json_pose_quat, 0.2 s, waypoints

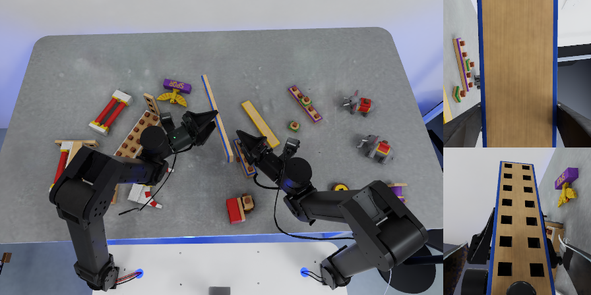R 339 -61 157, 72 70 2, 13 -10 -99, 80. L 405 9 152, 51 -86 7, -10 2 99, 63. Camera 5 -8 847, 41 0 -91, -1 -100 0
{"right": {"position": [0.339, -0.061, 0.157], "rotation": [0.633, -0.664, 0.217, -0.333], "gripper": 0.080}, "left": {"position": [0.405, 0.009, 0.152], "rotation": [0.698, 0.662, 0.156, 0.222], "gripper": 0.063}}

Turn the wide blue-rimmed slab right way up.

{"right": {"position": [0.336, -0.055, 0.153], "rotation": [0.643, -0.659, 0.217, -0.323], "gripper": 0.079}, "left": {"position": [0.399, 0.011, 0.153], "rotation": [0.719, 0.645, 0.146, 0.215], "gripper": 0.022}}
